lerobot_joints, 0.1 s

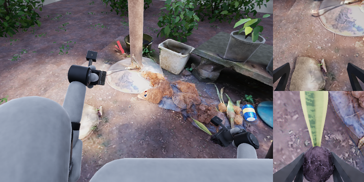R joints 20 10 30 -98 -48 19 -70, 404 -383 100, 32 21 -92, 55 -83 0, 38. L joints 0 19 4 -126 7 71 -1, 592 281 390, 75 13 -65, -1 -98 -20, 89. Torso joints 108. Base. Camera 66 60 833, 69 0 -72, 0 -100 0
{"right_j1.pos": 20.3, "right_j2.pos": 10.1, "right_j3.pos": 30.0, "right_j4.pos": -97.7, "right_j5.pos": -47.6, "right_j6.pos": 18.8, "right_j7.pos": -70.3, "right_grip.pos": 42, "left_j1.pos": 0.4, "left_j2.pos": 19.1, "left_j3.pos": 4.4, "left_j4.pos": -125.9, "left_j5.pos": 7.5, "left_j6.pos": 71.4, "left_j7.pos": -0.5, "left_grip.pos": 99, "t1.pos": 107.7, "forward.pos": 0.0, "left.pos": 0.0, "turn_left.pos": 0.0}

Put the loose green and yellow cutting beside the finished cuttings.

{"right_j1.pos": 20.3, "right_j2.pos": 11.1, "right_j3.pos": 33.3, "right_j4.pos": -95.8, "right_j5.pos": -45.8, "right_j6.pos": 18.2, "right_j7.pos": -70.5, "right_grip.pos": 34, "left_j1.pos": 0.4, "left_j2.pos": 19.1, "left_j3.pos": 4.4, "left_j4.pos": -125.9, "left_j5.pos": 7.5, "left_j6.pos": 71.4, "left_j7.pos": -0.5, "left_grip.pos": 99, "t1.pos": 107.7, "forward.pos": 0.0, "left.pos": 0.0, "turn_left.pos": 0.0}
